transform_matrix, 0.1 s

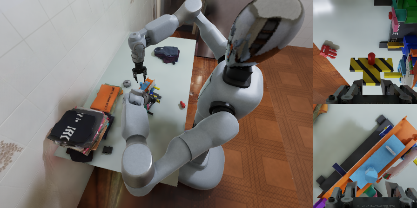R 501 -75 297, 0 1 -100, -79 -62 -1, 46. L 367 -4 262, -8 -70 -71, 99 -12 1, 30. Camera 134 540 1041, 21 -53 -82, -93 -38 0
right matrix: 0.619 -0.785 0.002 0.501 -0.785 -0.619 0.008 -0.075 -0.005 -0.007 -1.000 0.297; gripper: 0.046
left matrix: 0.091 0.993 -0.078 0.367 0.708 -0.120 -0.696 -0.004 -0.700 0.008 -0.714 0.262; gripper: 0.030

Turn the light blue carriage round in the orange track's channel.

right matrix: 0.618 -0.786 0.004 0.504 -0.786 -0.618 -0.003 -0.081 0.004 -0.001 -1.000 0.281
left matrix: 0.091 0.993 -0.079 0.367 0.707 -0.120 -0.697 -0.004 -0.701 0.008 -0.713 0.262; gripper: 0.000
